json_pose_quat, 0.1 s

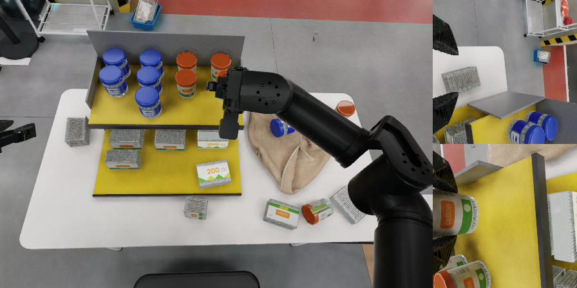R 672 -80 211, 63 2 -77, 6 99 8, 60. L 513 472 237, 72 -9 -69, -13 -99 -1, 55. Camera 149 -2 866, 44 -6 -89, -2 -100 6
{"right": {"position": [0.672, -0.080, 0.211], "rotation": [0.336, 0.043, 0.941, 0.029], "gripper": 0.060}, "left": {"position": [0.513, 0.472, 0.237], "rotation": [0.024, 0.917, -0.063, 0.393], "gripper": 0.055}}

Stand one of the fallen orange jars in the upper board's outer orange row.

{"right": {"position": [0.683, -0.077, 0.212], "rotation": [0.354, 0.025, 0.935, 0.019], "gripper": 0.020}}
